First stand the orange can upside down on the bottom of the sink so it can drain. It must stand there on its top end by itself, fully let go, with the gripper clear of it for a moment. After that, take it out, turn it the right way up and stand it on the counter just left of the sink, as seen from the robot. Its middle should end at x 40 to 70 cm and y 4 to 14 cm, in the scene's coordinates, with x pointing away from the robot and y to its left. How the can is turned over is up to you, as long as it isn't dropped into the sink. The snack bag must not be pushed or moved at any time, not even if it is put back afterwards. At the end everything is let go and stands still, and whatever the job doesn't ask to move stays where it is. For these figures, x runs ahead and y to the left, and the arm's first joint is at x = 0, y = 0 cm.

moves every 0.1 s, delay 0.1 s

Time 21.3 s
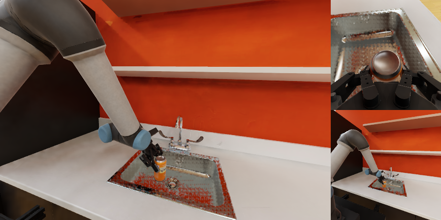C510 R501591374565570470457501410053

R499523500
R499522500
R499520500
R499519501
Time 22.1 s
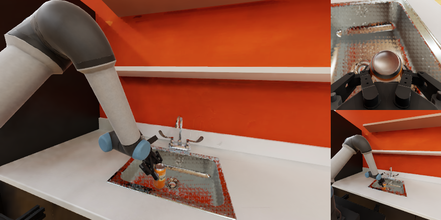C510 R501601373565570470457500410053

R500511501
R500510502
R500509502
R500508502
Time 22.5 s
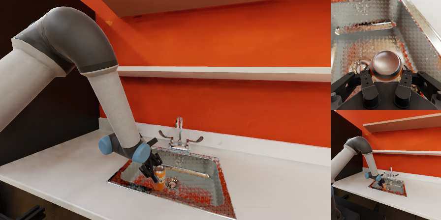C510 R501604373565570470457500410053

R500507502
R500506502
R500506502
R500505502
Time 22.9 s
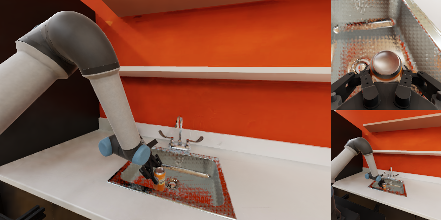C510 R501605373565570470457500410053

R500505502
R500504502
R500504502
R500504502
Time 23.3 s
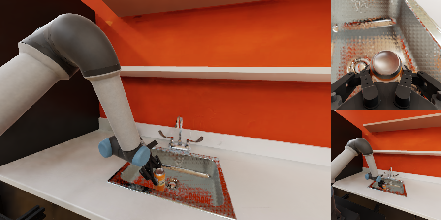C510 R501607373565570470457500410053

R500504503
R500504503
R500504503
R500504502
